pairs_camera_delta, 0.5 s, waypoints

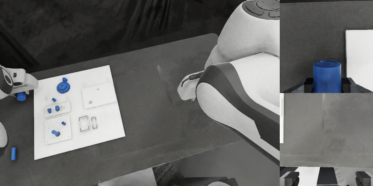R 201 -2 525, 3 46 89, 96 -27 11, 77. L -548 1 827, 0 42 91, 97 -22 10, 32. Camera 790, -1 -43 -90

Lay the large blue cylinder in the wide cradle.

R: grip=+1 | L: position x=+68 y=+10 z=-53 rotation rx=-0.7 ry=+0.2 rz=-0.3 grip=-5
